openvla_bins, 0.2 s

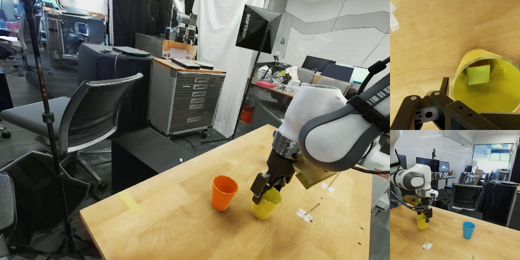R 211 205 571, -19 88 44, -84 8 -54, 88. Camera 452, 19 -88 -44

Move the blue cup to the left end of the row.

130 125 125 128 127 128 255
